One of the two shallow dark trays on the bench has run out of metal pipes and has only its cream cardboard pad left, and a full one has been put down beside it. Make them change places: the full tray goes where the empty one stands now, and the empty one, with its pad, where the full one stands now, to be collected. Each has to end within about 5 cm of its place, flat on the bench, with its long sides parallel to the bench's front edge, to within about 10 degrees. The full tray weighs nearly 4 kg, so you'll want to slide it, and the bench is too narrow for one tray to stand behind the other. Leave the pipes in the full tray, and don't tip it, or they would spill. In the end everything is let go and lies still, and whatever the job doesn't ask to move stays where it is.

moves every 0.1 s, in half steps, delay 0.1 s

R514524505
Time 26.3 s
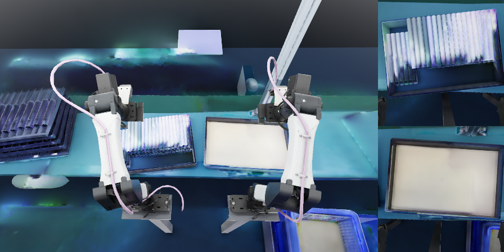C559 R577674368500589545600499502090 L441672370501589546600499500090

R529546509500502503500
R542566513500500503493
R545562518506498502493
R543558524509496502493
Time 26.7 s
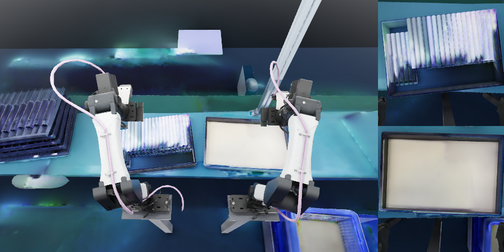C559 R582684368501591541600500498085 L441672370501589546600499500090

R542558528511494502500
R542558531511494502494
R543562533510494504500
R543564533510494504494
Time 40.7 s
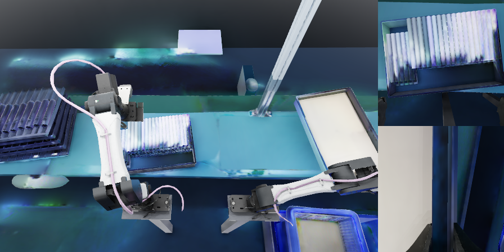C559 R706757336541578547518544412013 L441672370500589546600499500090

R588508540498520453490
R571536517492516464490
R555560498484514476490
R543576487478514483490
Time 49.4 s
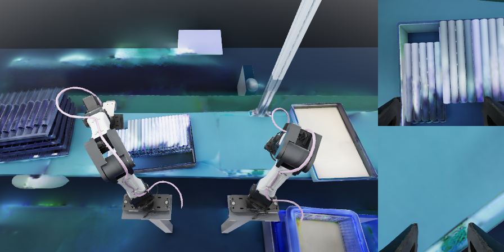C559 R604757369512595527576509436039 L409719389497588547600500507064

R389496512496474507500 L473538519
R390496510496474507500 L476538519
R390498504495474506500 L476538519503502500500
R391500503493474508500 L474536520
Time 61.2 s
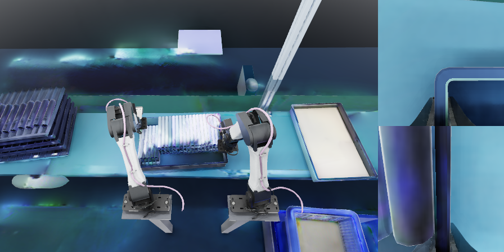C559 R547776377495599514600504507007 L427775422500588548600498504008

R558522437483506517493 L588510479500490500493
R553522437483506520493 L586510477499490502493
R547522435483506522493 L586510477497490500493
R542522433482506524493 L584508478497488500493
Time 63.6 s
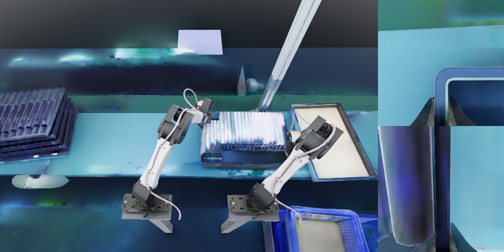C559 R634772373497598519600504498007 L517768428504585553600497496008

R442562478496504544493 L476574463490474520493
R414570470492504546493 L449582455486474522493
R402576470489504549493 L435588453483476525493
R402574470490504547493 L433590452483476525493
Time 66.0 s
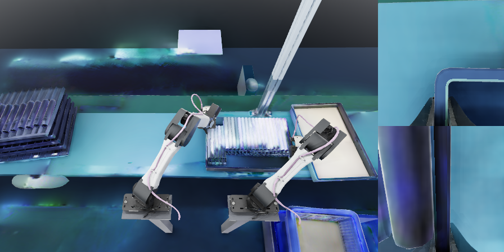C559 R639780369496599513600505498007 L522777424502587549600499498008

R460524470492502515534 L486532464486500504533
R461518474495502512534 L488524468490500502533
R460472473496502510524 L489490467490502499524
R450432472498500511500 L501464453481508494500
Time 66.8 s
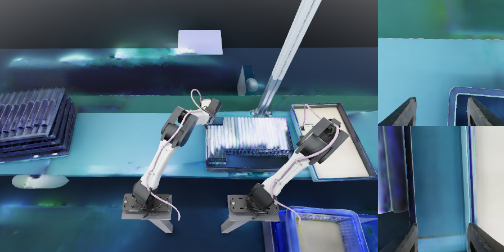C559 R648756375514596525599487497040 L519759427496579561600502505040

R455568415485534545500 L461502418464516495500
R459572422489536543500 L452526412462516498500
R463574433493536542500 L450526408460518497500
R473574434496540541500 L443508402461520495500
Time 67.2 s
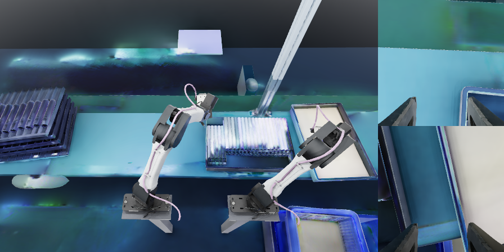C559 R653753369515596525598489481040 L512748425495578562600502506040

R484576433500544540500 L443486410464520492500
R488580431500546540500 L449480413467520489500
R486586434500546540500 L452488410465522491500
R483588440501546538500 L452500400463524491500
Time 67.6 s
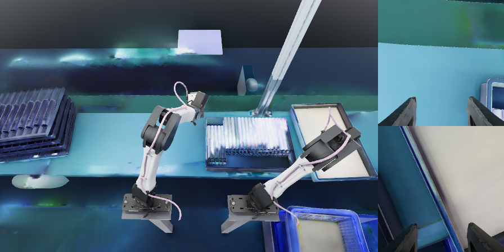C559 R662752364520594528593492463040 L500738421492578563600503508040

R484588443504546538500 L451506398460524491500
R484588443505546537500 L451506398461524490500
R488588444505546537500 L455504399461524490500
R488590444505546537500 L456504398462524488500
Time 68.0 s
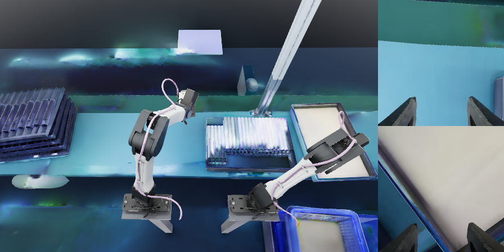C559 R670752360526592529583495445040 L489729416491578562600504508040

R489590445505546534500 L459506398462524488500
R489592445505546534500 L461510396461524487500
R489594445505548534500 L461510396461524487500
R492596445505548534500 L463512396461526487500
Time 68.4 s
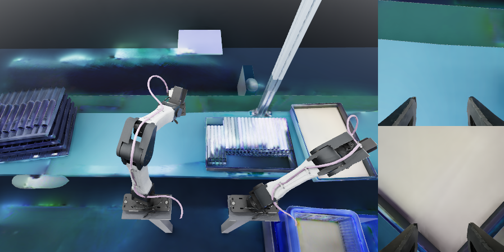C559 R679752356533589530571498429040 L478720411490578562599505509040

R492598442505548531500 L466514396461526487500
R493600441505548531500 L469514396459526486500
R495602442503548530500 L471516397461526484500
R496604444503550530500 L473516397459528483500
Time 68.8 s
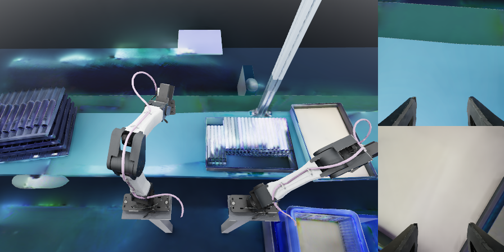C559 R688752353540587529555502416040 L466711407488578561599507510040

R496604444503550530500 L476516397461528481500
R496606441503550530500 L481514398462528480500
R496608441503548527500 L484510403465528480500
R478608446501538530500 L509522417467528477500
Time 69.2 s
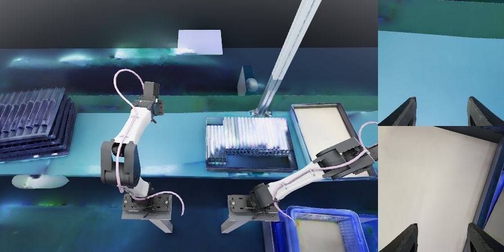C559 R698751349548584525537507407040 L454704400486580558599510510040

R474612448501534530500 L515518425470528476500
R471612451499532531500 L521518431471528475500
R474612453499532528500 L517514432474526475500
R466614454498526530500 L527516439476526473500
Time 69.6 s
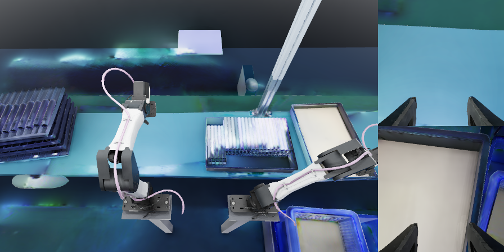C559 R704751347553582521523509403040 L447700396486582556599511509040

R460614454496524531500 L535518442476526473500
R459616456498522533500 L538522445477526472500
R459616456496520531500 L538524445477524472500
R456616456496518531500 L539524446478524470500
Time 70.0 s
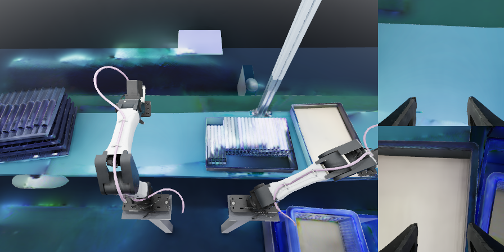C559 R707751345557581518515511402040 L442697393485583554599513508040

R452618458496518531500 L542522449480524472500
R453618459496518531500 L542522452481524470500
R455618460496516531500 L542522452481524470500
R455618460496514531500 L545524455481522470500
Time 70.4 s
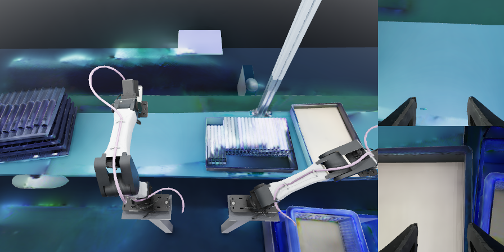C559 R709751344558580516510512401040 L440696392485583554599513508040

R451618462495512533500 L551526457481522470500
R445618462495510533500 L555530458481522470500
R444618464497510534500 L557532459481522470500
R441620464495508536500 L557532459484522470500
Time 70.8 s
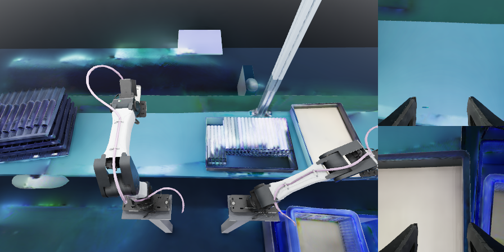C559 R710751344559579515508512401040 L439695391485583553599513508040

R441620464495508536500 L556532461484522470500
R443610468495506533500 L553530464485520471500
R449586479496504526500 L549532468484518473500
R461552490498500517500 L544532477487516475500
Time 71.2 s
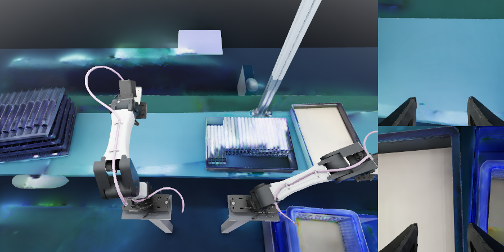C559 R707761340552585511503511401040 L441695389489585551599510504040

R479522500499498510500 L537522488492514479500
R495504503 L531512495496510483500
L524502503501508487500
R503498503 L517500505502504491500
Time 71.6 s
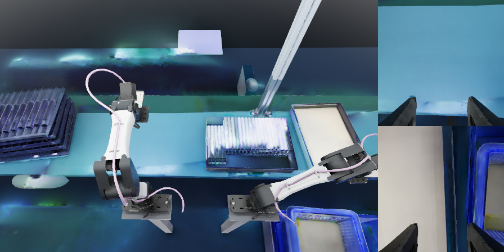C559 R703766339546588510502510401040 L444699386497588547600504499040

R505496504 L509500505502502494500
R505496504 L505500504
R503496503 L502498504
R504496501 L499498504
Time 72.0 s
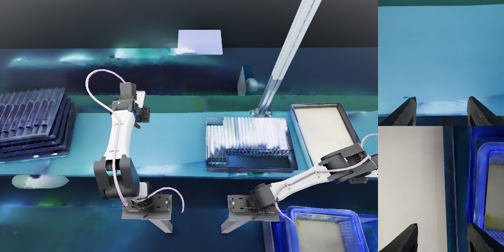C559 R703766339546588510502510401040 L446699386501588547600500497040

R504496501 L499498504
R504496501 L499498504
R504498501
hold
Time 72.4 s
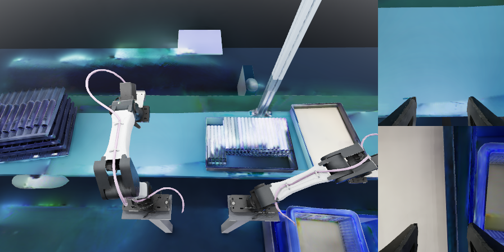C559 R703765339546588510502510401040 L446699386501588547600500497040

hold
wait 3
R507516498500498497500
R512534495500494497500
R512552495500494497500
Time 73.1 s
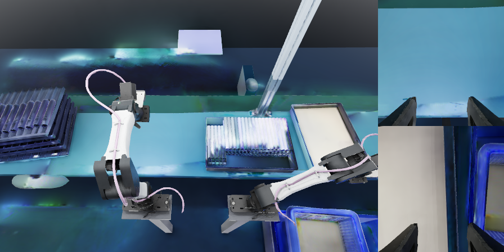C559 R703767339546588510503510401040 L446699386501588548600500498040

R512560492
R512554495
R515544498502498494500
R518526500501498493500
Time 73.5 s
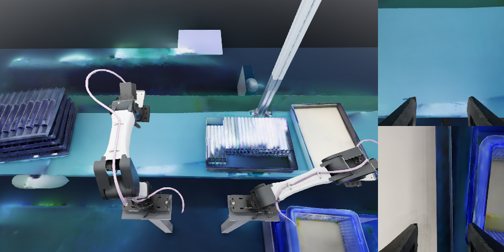C559 R702778338544589511505510401040 L446699386501588548600500498040

R518512500502500491500
R517506499502500491500
R516506500502500494500
R513504498
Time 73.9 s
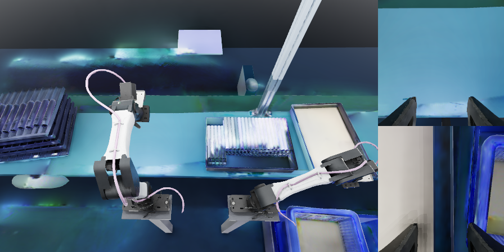C559 R703782338545589511505510401040 L446699386501588548600500498040

R510502498
R504502495
R504500495
R504500495
R504500495
R503502497500500497460
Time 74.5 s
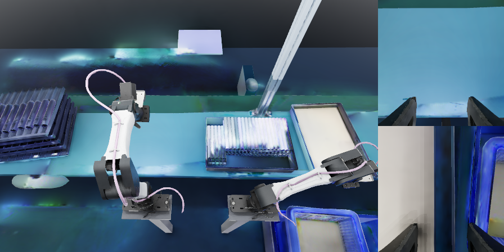C559 R704782338546588512505510401040 L446699386501588548600500498040

R503500497500500497460
R498504496498502499482
R496504499500500500489
R496504499500500500489
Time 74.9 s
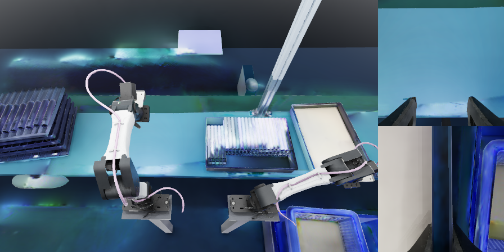C559 R705782338547588512506511401012 L446699386501588548600500498040

R496504499500500500489
R496460499510498504490
R496418502522494506490
R495376496532492509490
R497336500542488513490
R512338513540490503490
R528350532536492492490
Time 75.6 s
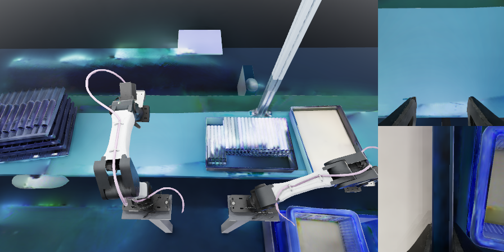C559 R700779333536592517505516401012 L446699386501588548600500498040

R538370544532494485490
R540352530537490485490
R542354528534490485490
R542356531533490484490
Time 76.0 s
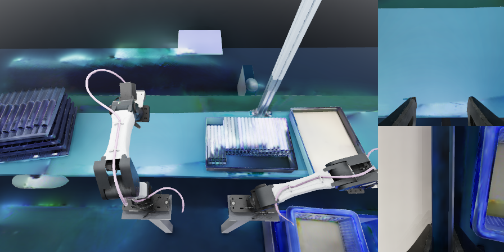C559 R699775331532592521505520402013 L446699386501588548600500498040

R548360537528492480490
R548366542527492478490
R550368544527494478490
R550370544527494478490
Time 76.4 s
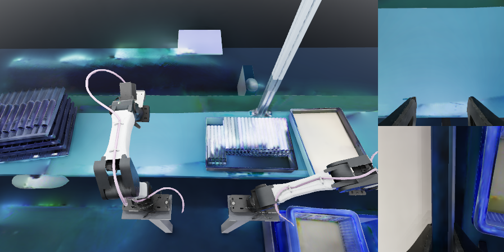C559 R698773330530593523505522403013 L446699386501588548600500498040

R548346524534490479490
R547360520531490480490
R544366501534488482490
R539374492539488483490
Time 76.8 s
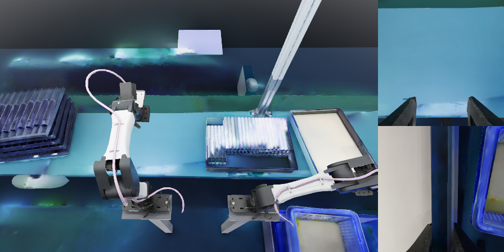C559 R701764328531591528507527404013 L446699386501588548600500498040

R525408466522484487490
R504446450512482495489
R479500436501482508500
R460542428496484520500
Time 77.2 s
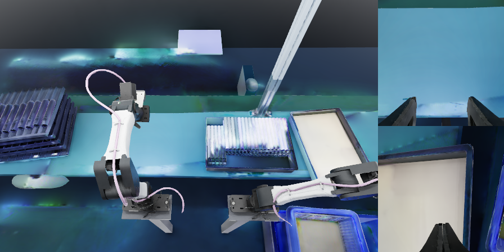C559 R711742322543579543516540410000 L446699386501588548600500498040

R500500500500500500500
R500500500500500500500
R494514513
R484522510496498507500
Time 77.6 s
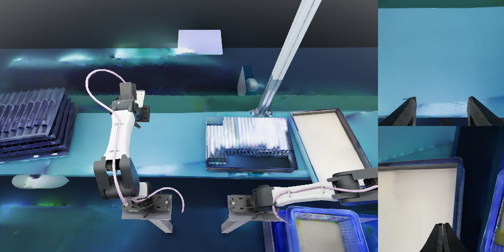C559 R713737317545576546520542411000 L446699386501588548600500498040

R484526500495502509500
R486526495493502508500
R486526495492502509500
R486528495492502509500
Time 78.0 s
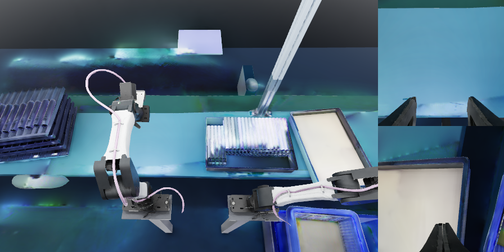C559 R713736318545576548521543412000 L446699386501588548600500498040

R480550501485504508514
R472572507478508507510
R466590518474508509514
R469594523471510506506
R479586518469510502512
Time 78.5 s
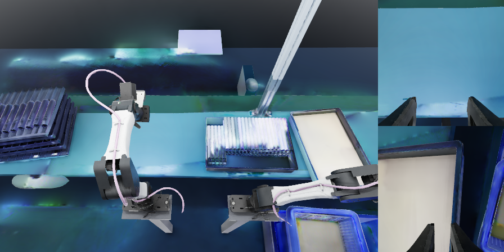C559 R709745320542581540518536409014 L446699386501588548600500498040

R482586511469514499509
R490564499477512499505
R490564496479512500509
R490566496480512501508
